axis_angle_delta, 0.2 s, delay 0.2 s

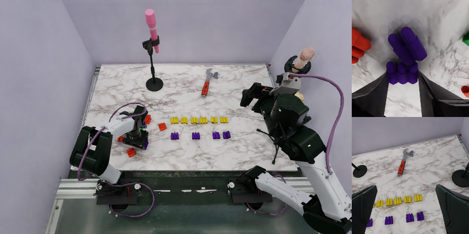R 242 -251 403, 99 -4 -15, -7 -98 -18, 87. L 210 205 15, 2 8 -100, 96 -29 -1, 40. Camera -174 46 947, 51 -1 -86, -1 -100 0

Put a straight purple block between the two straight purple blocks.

right position: 0.0 0.0 0.0; rotation: 0.57 -0.74 -0.35 0.1; gripper: 8.7
left position: 0.1 0.1 1.6; rotation: 0.86 -0.52 -0.01 0.5; gripper: 2.5
